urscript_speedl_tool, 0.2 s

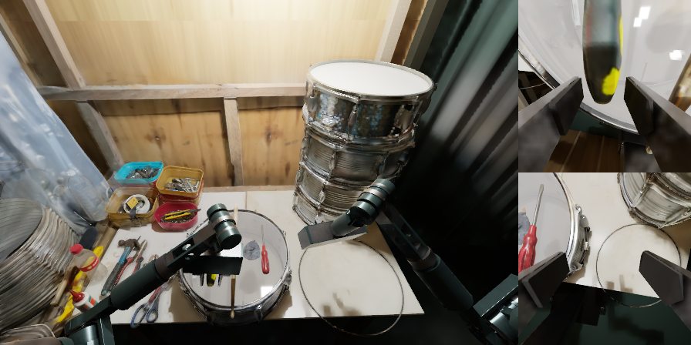R 176 591 395, -8 92 39, 97 -1 22, 78. L -142 666 313, -17 98 -7, 98 18 5, 42. Base. Camera 834, 0 63 78, 100 0 0

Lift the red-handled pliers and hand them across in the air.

speedl(in_tool([0.000, 0.000, 0.000, 0.00, 0.00, 0.00]), a=5) # right
rq_move(5) # right
speedl(in_tool([-0.010, -0.009, -0.067, 0.02, 0.01, 0.01]), a=5) # left
rq_move(121) # left
set_base([0.000, 0.000, 0.00])
